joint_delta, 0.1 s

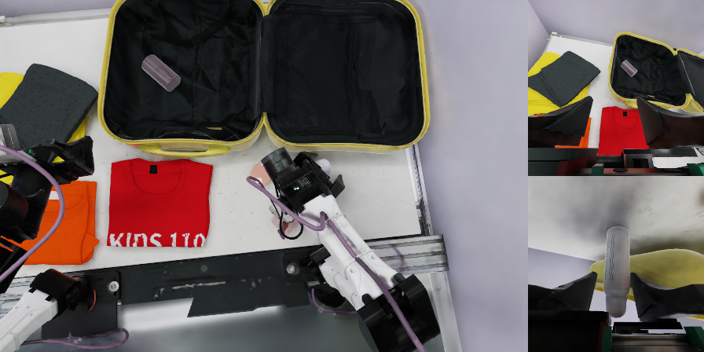R joints 25 68 38 -53 28 -108, 228 -319 84, 31 -37 -88, 75 66 -2, 68. L joints -29 48 44 -14 -23 -21, 294 207 254, 96 -7 -28, -1 -97 23, 91. Camera 66 -159 885, 20 -2 -98, -10 -100 0

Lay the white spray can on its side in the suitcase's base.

R508512486530506512501
